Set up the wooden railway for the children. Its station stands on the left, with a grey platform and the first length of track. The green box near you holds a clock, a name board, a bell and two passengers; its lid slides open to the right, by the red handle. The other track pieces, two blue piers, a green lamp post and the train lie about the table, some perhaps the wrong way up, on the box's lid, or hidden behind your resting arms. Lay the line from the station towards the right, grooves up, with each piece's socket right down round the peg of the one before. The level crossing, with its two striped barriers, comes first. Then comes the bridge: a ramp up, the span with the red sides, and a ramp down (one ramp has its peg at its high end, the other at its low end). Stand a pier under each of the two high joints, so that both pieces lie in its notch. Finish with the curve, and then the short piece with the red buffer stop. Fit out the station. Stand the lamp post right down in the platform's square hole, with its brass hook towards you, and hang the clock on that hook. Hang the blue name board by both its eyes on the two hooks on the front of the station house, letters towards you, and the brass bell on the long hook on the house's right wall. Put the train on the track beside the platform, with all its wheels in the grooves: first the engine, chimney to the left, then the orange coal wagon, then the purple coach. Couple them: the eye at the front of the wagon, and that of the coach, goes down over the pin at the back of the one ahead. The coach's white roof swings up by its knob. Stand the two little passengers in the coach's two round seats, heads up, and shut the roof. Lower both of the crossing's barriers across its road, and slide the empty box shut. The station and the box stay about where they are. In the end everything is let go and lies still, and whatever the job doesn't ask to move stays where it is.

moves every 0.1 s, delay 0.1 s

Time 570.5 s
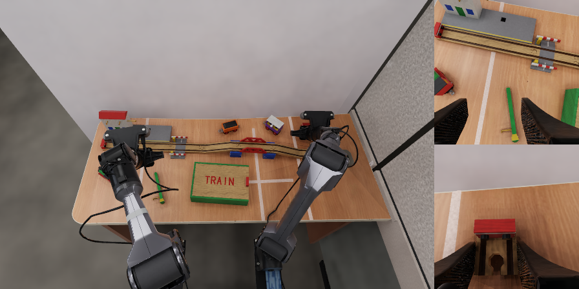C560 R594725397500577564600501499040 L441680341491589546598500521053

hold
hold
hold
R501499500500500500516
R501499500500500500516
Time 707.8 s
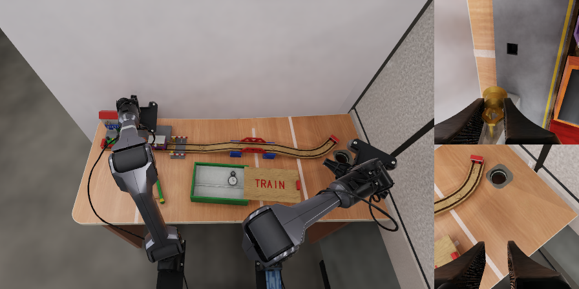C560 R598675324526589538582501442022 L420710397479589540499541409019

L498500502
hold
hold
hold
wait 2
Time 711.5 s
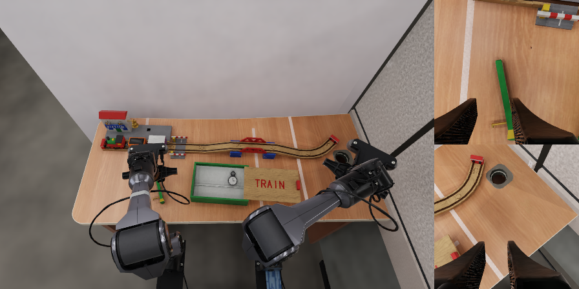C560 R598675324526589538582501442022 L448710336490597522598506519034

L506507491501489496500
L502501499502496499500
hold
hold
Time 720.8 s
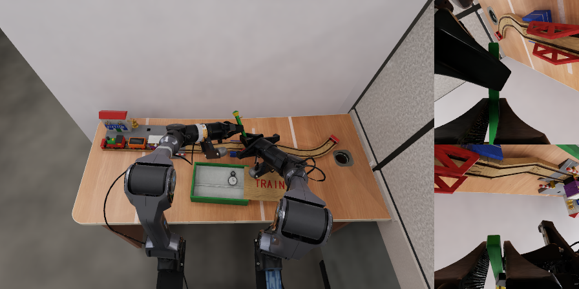C560 R524689368445543571417481447012 L523683372589531532457582537010

R499499499500499501492
R499499499500499501492
R499499499500499500492
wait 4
L500500500499500499515
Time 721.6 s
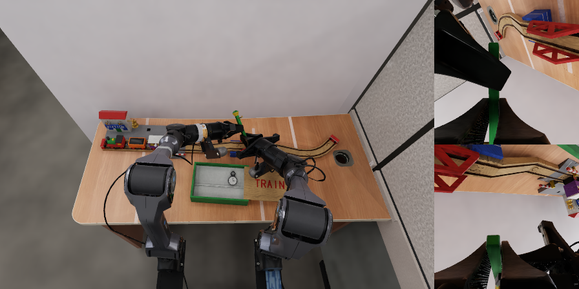C560 R524689368444543571417481447010 L523683372589531532457582537010

L500500500499500499515
L500500500500500500511
hold
hold
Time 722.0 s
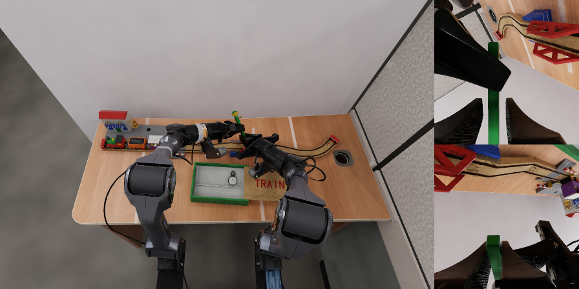C560 R523688367443543570418481445010 L523683372589531532458583537023

hold
L499500500492492495500
L498500500484485491500
L496501500476477487500
L495502501472473485500
L494502501470472484500
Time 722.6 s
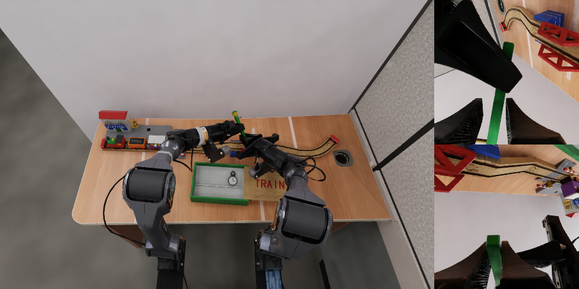C560 R523688367443543570418481446010 L522682372586528542462591516023

L494502501469471482500
L494501501469472480500
L494500500469472479500
L495500499470473478500
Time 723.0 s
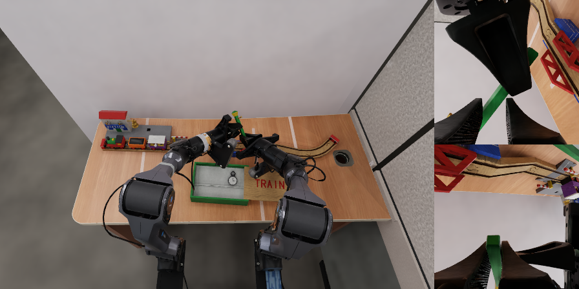C560 R523688367443543570418481446010 L520683373575530559481595476024

L494499499468472474500
L495497499468472470500
R502500502 L496494498468472467500
L495497499469473469500
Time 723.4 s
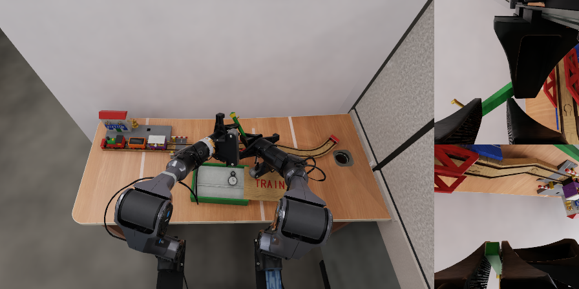C560 R524689368444544571417481447010 L519682372564533570515583446024

R497500499 L493502499470475472500
R497500499 L494505499480483483500
R497500499 L496504499489491492500
R498500499 L498503499496497498500
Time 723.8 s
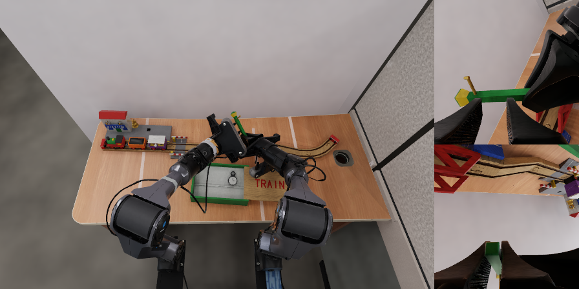C560 R525689368445544571417481447010 L518682372555537575551557435024

R498500499 L499502499
R498500499
hold
hold
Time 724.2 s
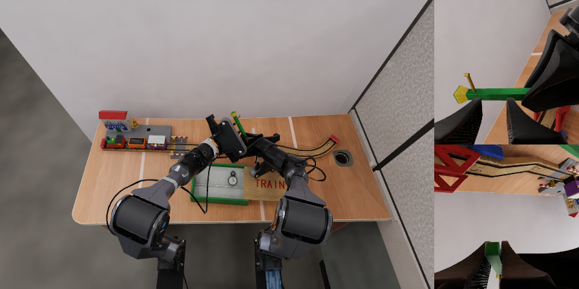C560 R524688368445543571417481447010 L517682372554538575553554435024

hold
L490499494
L480496490
L474495487
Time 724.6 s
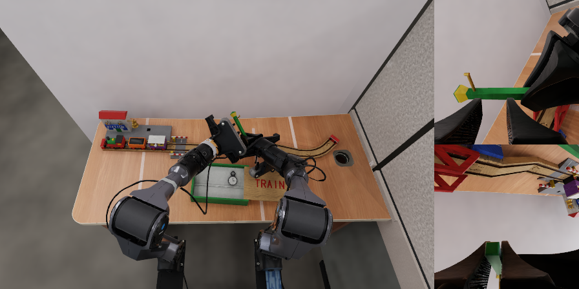C560 R524688368444543571417481447010 L516681371554538575553554435024

L475496488
L481496489
L489497492
L491498493
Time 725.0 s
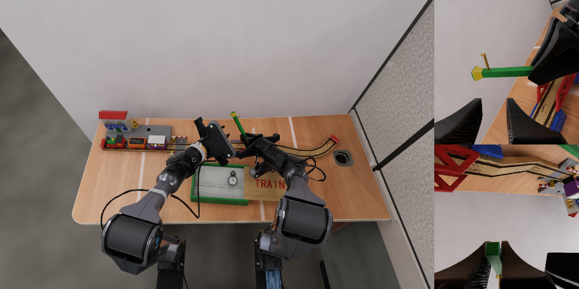C560 R524688368444543571418481447010 L508680368553538576553555435024

L492498494
L492498494
L493498495
L493499495
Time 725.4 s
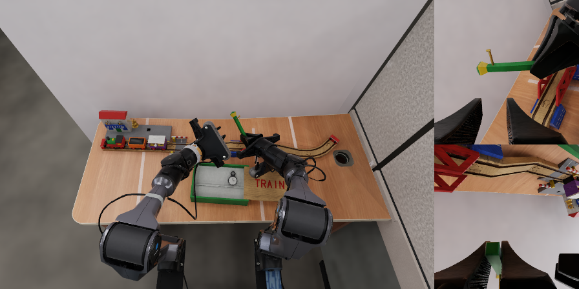C560 R524688368444543571418481447010 L505679366553538576553555435024

L493499495
L494499494
L497500496
L499501497
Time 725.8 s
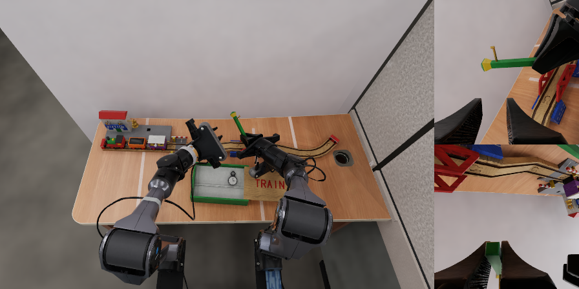C560 R524688368444543571418481447010 L502678365553538576553555435024

L500501498
L500501498
hold
hold
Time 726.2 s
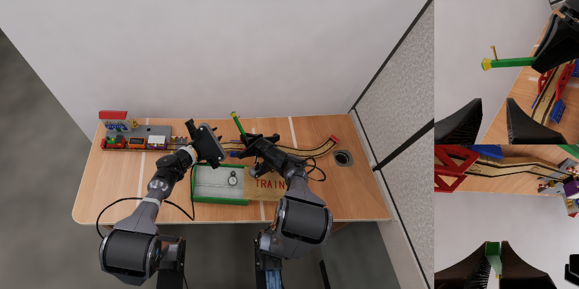C560 R524688368444543571418481447010 L502678365553538576553555435024

hold
hold
hold
hold
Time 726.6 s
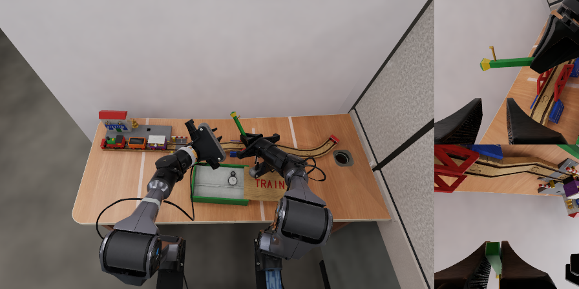C560 R524688368444543571418481447010 L502678365554538575553555435024

L484494515498488493500
L467488529495476486500
L447485540491462477500
L433487545488454471500
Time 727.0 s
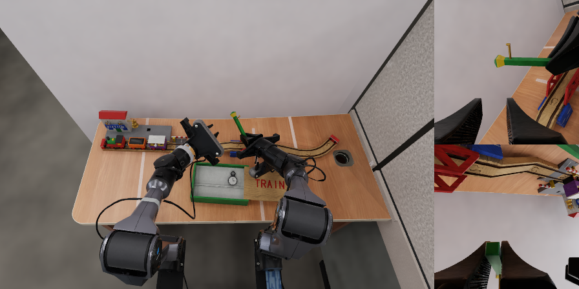C560 R524688368444543571418481447009 L497675369547535581566548442024

L426497538483450464500
L424506530479448459500
L434517517476449453500
L445523508476452451500
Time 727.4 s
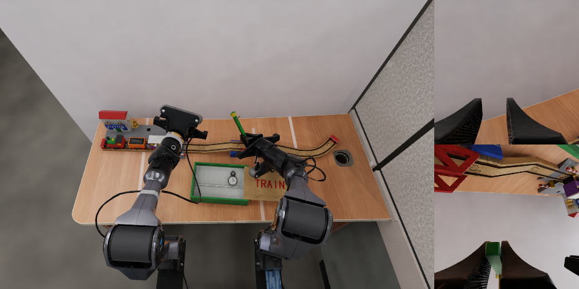C560 R524688368444543571418481447009 L474673381512538592598507484024

L466521502481468463500
L478525495479473462500
L486530489475474458500
L495532482470476454500
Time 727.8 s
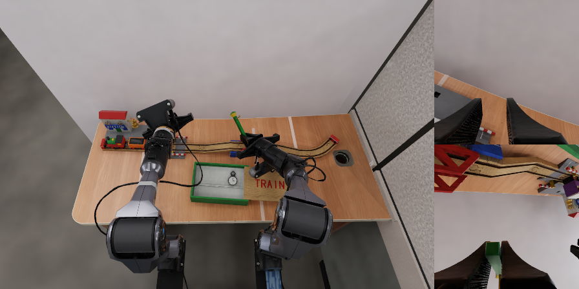C560 R524688368444543571418481447009 L461679381497557582588463529024

L503530476467480454500
L516519475469487456500
L526508476473490456500
L532495480478495458500
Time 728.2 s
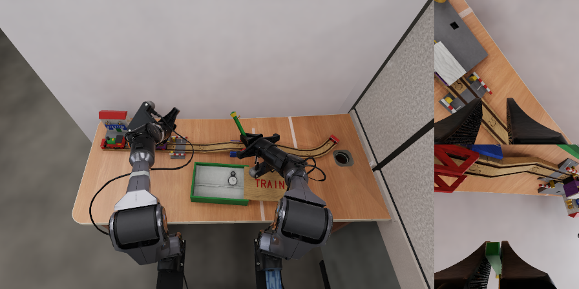C560 R524688368444543571418481447009 L461686373513579560552443563024

L534486483482498459500
R491500502505494494492 L532479486486502464500
R481500504510489488492 L529475489489503468500
R472500506515483480492 L520482493493504479500
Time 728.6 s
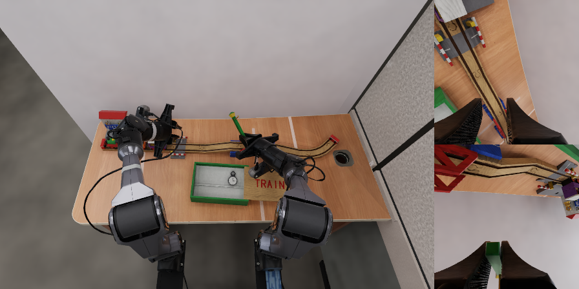C560 R522689368443543570419484443009 L470682368543577547522440577024

R469498509519480476492 L513490496497503488500
R469498511521479474492 L508497498498503495500
R469498512522478473492 L505499499499503497500
R468498512522478473492 L504500499499503498500
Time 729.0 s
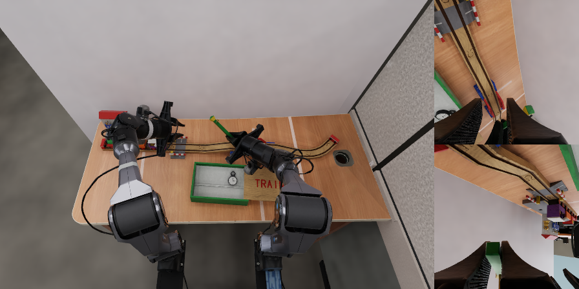C560 R511689369437545563436515425009 L473678367552573545515440579024

R468498512522478473492 L504500499499503498500
R467499511521478473492 L504500500
R466500510521478472492 L503499500
R465499508516485479492
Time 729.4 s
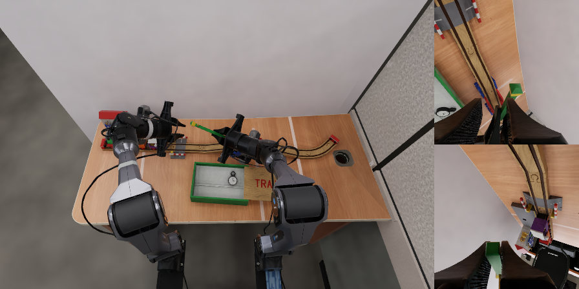C560 R498689372434549557465547419009 L473678367554572543515441579024

R466499507511491486492
R479498506506497493492
R492497506504500496492
R501496507503501498492
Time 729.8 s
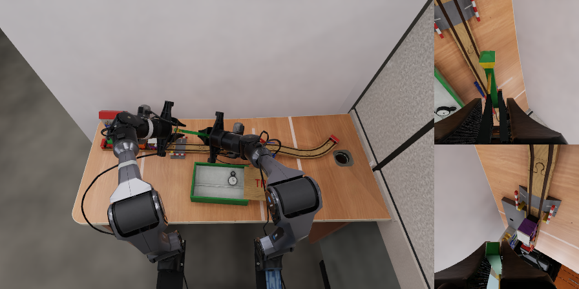C560 R487690371434553553483558420009 L474678367554572543516441579024

R503496507503502498492
R502495507503502499492
R503495507503502499492
R503496505
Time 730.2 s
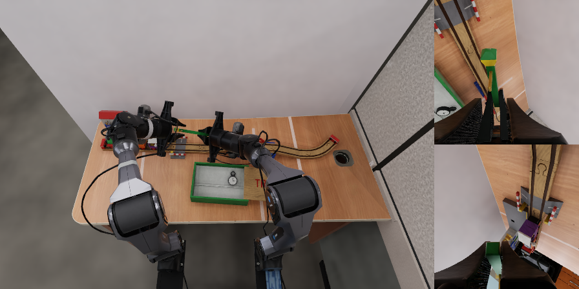C560 R487690372435553554483559421009 L474678367554572543516441579024

R501497503
hold
hold
hold
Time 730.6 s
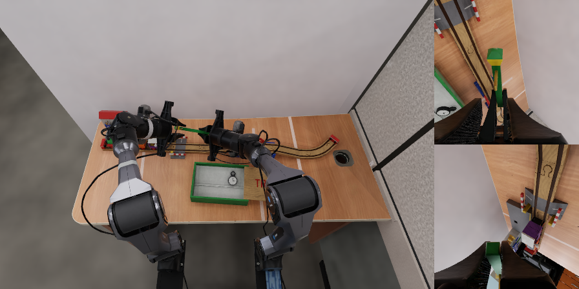C560 R488690373436553555483561422009 L474678367554572543516441579024

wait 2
L504509507499503495500
L508518514499506490500
L515524517498508488500
L520525516497509489500
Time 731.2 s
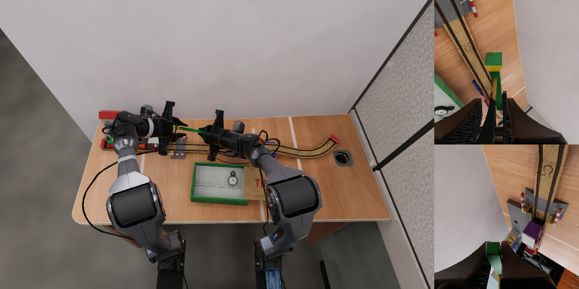C560 R488690373436553555483561422009 L475682370561569540515441579024

L518518512498506493500
L518512508499505496500
L512505504500503498500
L506502502
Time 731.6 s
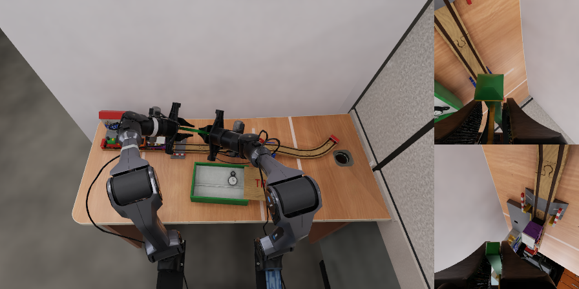C560 R488690373436553555483561422009 L480689374569565533515443580024

L502500502
hold
hold
hold
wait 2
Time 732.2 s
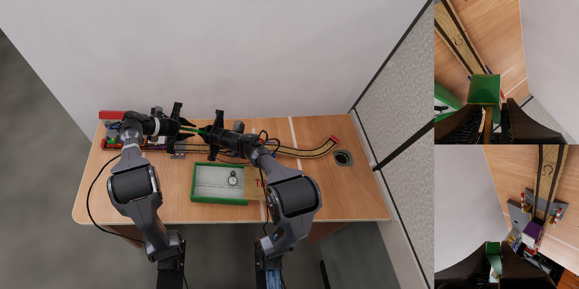C560 R488690373436553555483561422009 L481689374569564533516442580024

L500500500500499501475
L499501501500499501475
L499501500500499501490
L500500500500499500491
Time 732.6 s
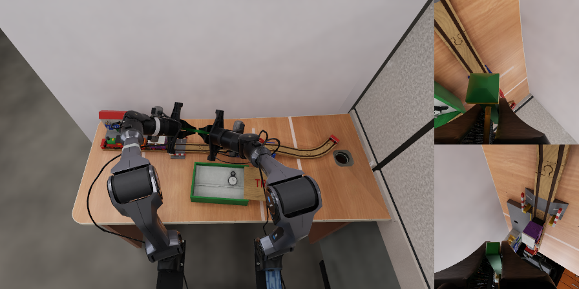C560 R488690374436553555483561422009 L482689374569564533516442580010

L500500499500500500491
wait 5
R500500500500500500516
R500500500500500500516
R500500500500499500512
hold
hold
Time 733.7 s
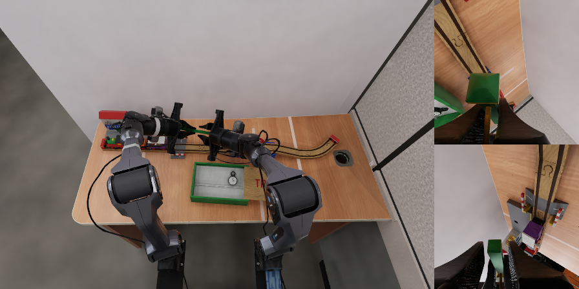C560 R488689374436553556483561422024 L481689374569565533516442580010

hold
R509493491
R519486483
R526482476
R528483473
R520490481
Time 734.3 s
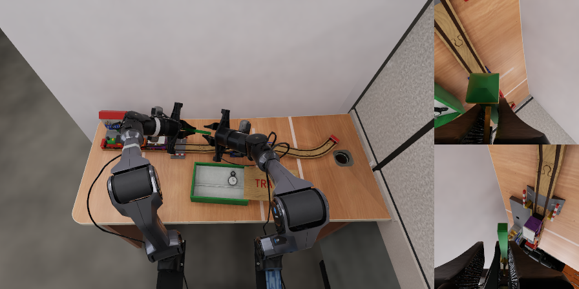C560 R493683369435551556483562423024 L481689374569564533516442580010

R510498489
R503504494
R502505496
R502504497
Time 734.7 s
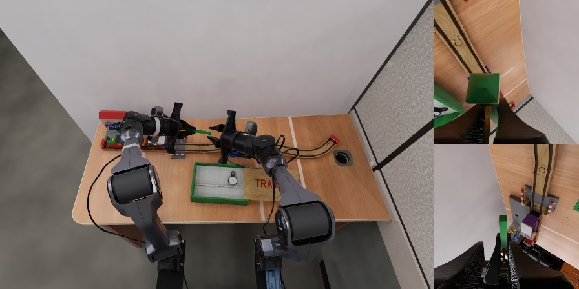C560 R497681366435552556483562423024 L481689374569564533516442580009

R502504497
R501504498
R501502498
hold
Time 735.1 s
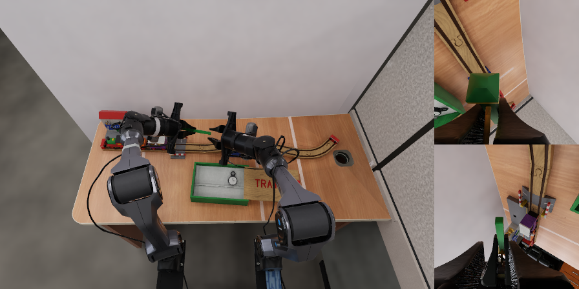C560 R497682366435552555483561422024 L481689374569564533516442580009

hold
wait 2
L489503506505504508491
L479506511510508517491
L468510517515512525491
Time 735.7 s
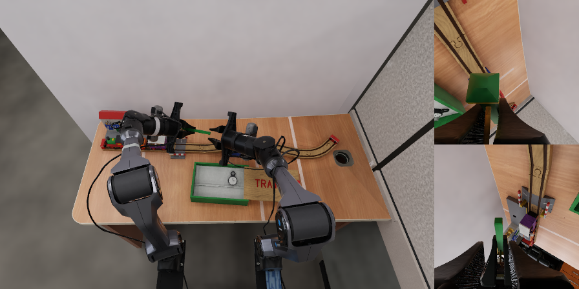C560 R497682365435552555483561422024 L480689375567566533520440578010

L460516522517514530491
L456520525518515533491
L453520526519515534491
L452519526519515534491
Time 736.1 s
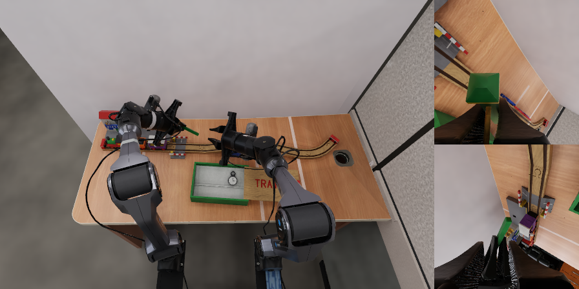C560 R497682365435552555483561422024 L470691380551578536552438559010

L452518527520515534491
L452517527520515534491
L452517527520515534491
L452517527520515534491
